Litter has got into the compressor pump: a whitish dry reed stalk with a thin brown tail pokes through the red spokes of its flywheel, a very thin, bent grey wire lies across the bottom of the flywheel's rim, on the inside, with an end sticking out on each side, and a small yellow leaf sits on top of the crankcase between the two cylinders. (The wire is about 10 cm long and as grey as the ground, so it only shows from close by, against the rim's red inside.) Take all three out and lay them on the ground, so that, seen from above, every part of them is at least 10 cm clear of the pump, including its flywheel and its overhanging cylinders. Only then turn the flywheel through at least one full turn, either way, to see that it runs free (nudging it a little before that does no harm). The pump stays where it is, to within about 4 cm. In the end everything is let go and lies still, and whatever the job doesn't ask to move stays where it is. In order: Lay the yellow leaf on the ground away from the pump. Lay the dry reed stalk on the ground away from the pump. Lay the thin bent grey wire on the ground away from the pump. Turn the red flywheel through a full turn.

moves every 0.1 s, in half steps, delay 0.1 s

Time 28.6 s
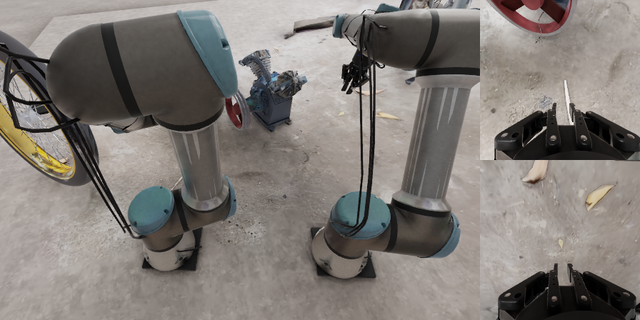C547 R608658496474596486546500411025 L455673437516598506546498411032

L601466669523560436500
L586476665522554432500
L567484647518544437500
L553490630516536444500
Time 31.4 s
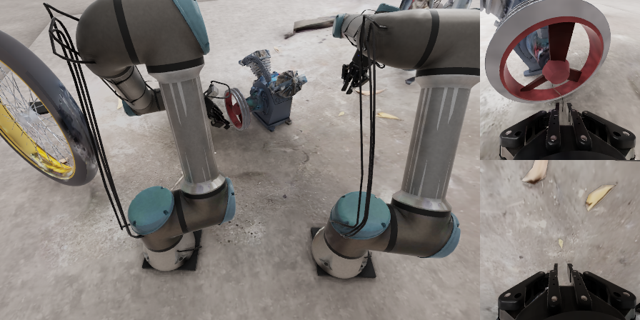C547 R608658496474596486546500411025 L480680472561579506511500401004

L503502498
hold
hold
hold
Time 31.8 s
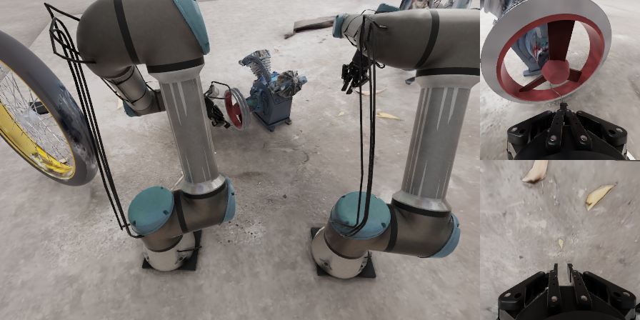C547 R608658496474596486546500411025 L480681471561579506511499401001

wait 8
L492490499
L484480495
L461472484500500507500
L442466475498500514500
L427468464499500523500
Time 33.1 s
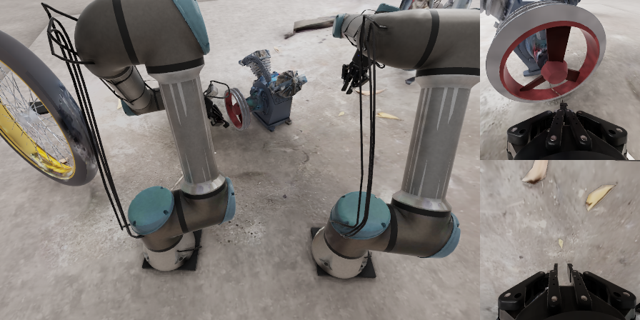C547 R608658496474596486546500411025 L478678470560580506511500401001

L415470455497500530499
L419476457497500530499
L423478459497500530500
L439484468498500524500
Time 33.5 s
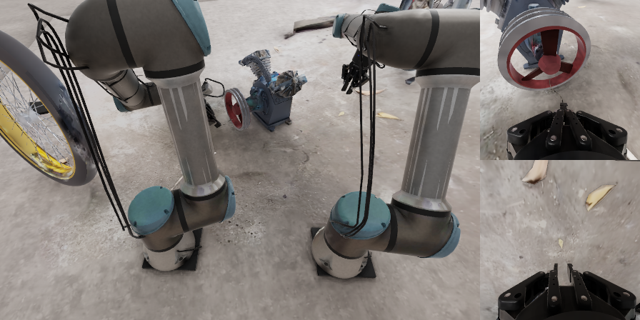C547 R608658496474596486546500411025 L468675465550586505511500401001

L455488476499500518499
L471494484500500510500
L483496490
L491500494
